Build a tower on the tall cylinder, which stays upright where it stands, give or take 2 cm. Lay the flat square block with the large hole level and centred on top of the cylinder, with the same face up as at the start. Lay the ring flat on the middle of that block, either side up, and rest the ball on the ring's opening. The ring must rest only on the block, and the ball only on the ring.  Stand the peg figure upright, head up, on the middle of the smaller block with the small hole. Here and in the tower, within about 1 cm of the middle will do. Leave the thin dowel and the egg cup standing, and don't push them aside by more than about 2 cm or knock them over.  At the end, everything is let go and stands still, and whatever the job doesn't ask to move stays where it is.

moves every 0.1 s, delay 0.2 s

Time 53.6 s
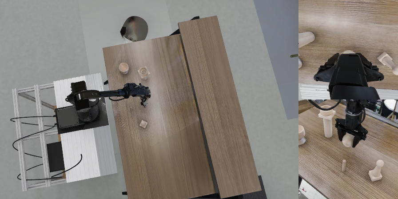C579 R489819312499600501473499596040

hold
R500488504
R500476509
R502472515
R502473518
R501477522
R501481524
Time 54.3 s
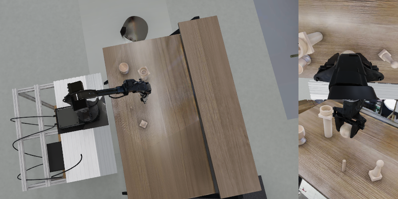C579 R489809317498600502474498597040

R500483526
R500484528
R501486529
R501488529499497500490
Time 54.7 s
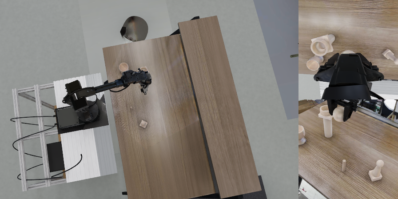C579 R489800326500600502474498597040

R500492529498497501490
R500494528
R500499519
R500507513
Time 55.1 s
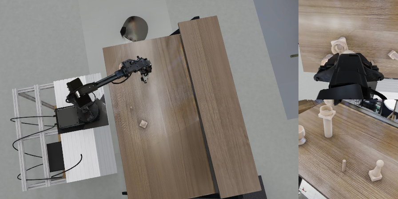C579 R490794336500600502473498596040

R501512512
R501515508
R501516503
R502513501
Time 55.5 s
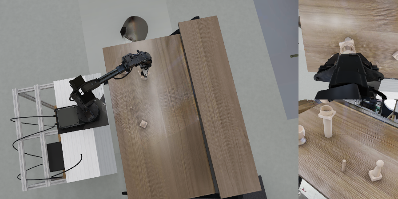C579 R489796341499600501472499596040

R501513501
R501513500
R501512500
R501512500
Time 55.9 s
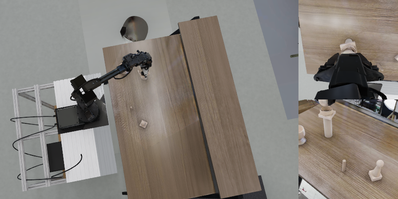C579 R489799342499600501472499596040

R501512500
R501508500
R501506500
R502504500
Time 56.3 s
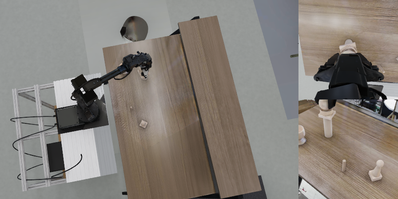C579 R489802342499600501472499596040

R501505501
R501505500
R501504500
R501502500
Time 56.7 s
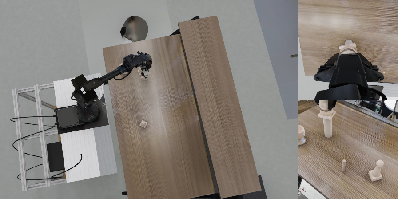C579 R490802342499600501472499596040

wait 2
R500500500500500500514
R500500500500500500512
R500501500500500500510
hold
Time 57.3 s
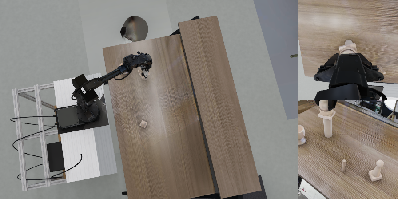C579 R490803342499600501472499596049

hold
hold
R500488500
R500475500
R500472500
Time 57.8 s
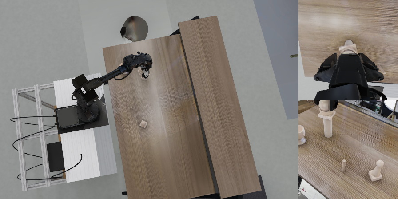C579 R490803342499600501472499596050

R500473500
R497473498
R494474496
R490478493
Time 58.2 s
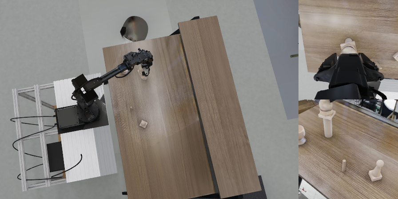C579 R490795342498600500472500596050

R487484491
R488488491
R489491493
R491492493
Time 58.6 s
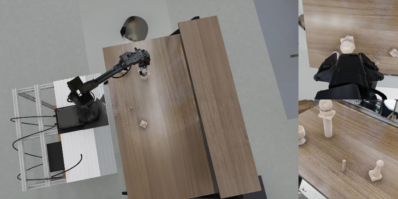C579 R487788340499600501471499596050

R491493493
R491494494
R492494494
R492494494
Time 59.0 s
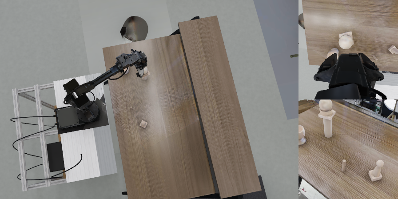C579 R484787338499600501471499596050

R493495495
R495495496
R497496498
R497497499
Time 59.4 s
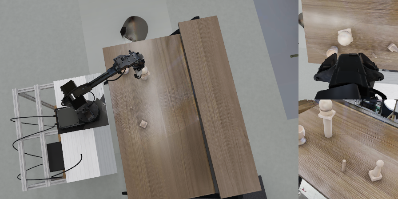C579 R482786337500600501471499596050

R498497498
R498497498
R498498499
R499498500
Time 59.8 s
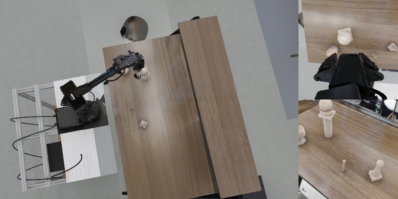C579 R482785336499600501471499596050

hold
hold
hold
hold
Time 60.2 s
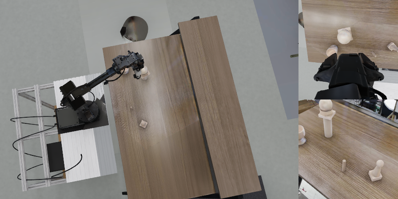C579 R482785336499600501471499596050

hold
hold
hold
hold
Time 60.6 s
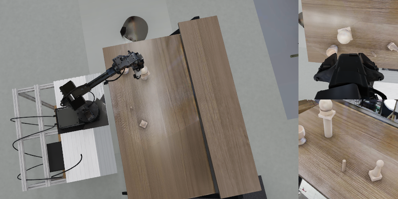C579 R482785336499600501471499596050

hold
hold
hold
hold
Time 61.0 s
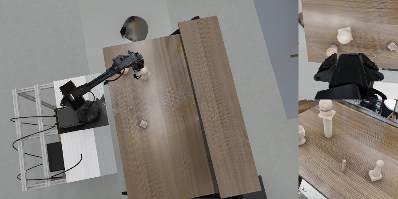C579 R482785336499600501471499596050

hold
hold
hold
hold
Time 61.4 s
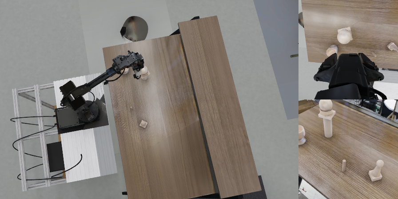C579 R482785336499600501471499596050

done
